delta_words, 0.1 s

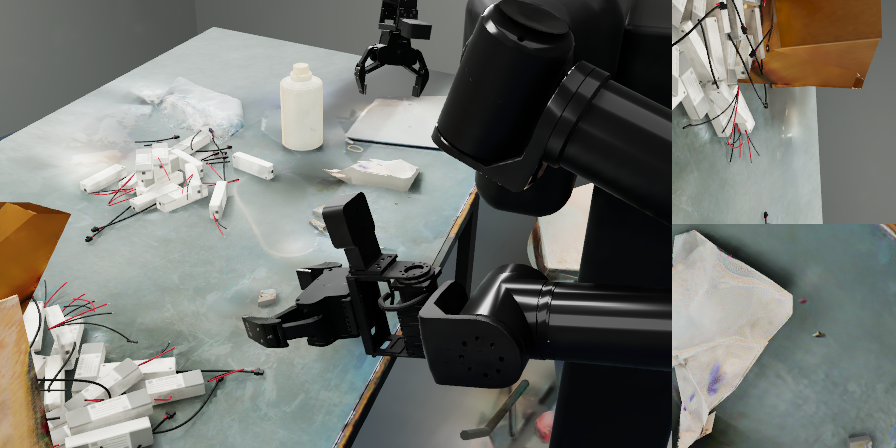R 106 594 1556, -9 97 -24, -96 -15 -25, 107. L -86 554 794, -83 28 48, 50 1 86, 107. Camera 753, 0 49 87, 100 0 0

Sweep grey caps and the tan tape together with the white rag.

R down 10 near 2 tipaway 0 close 18
